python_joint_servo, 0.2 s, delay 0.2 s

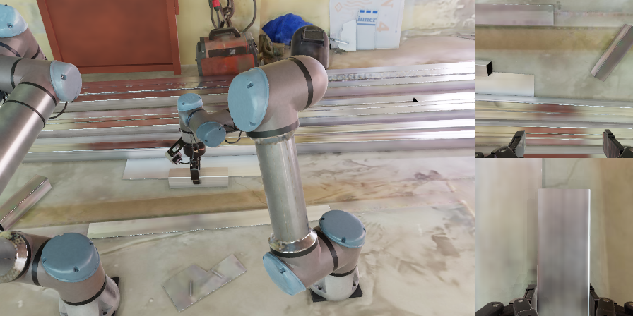R joints 115 -67 110 -132 -90 -59, 442 25 31, 0 0 -100, -100 9 0, 57. L joints 72 -126 112 -102 -81 -16, 373 387 415, 46 1 -89, 0 100 1, 87. Camera -624 13 1000, 76 -9 -64, -12 -99 0
right.servo_j([2.014, -1.174, 1.920, -2.306, -1.575, -1.034])
right.gripper.move(0.057)
left.servo_j([1.250, -2.201, 1.963, -1.779, -1.416, -0.276])
left.gripper.move(0.087)

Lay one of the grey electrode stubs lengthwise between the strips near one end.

right.servo_j([2.020, -1.184, 1.928, -2.305, -1.575, -1.029])
right.gripper.move(0.016)
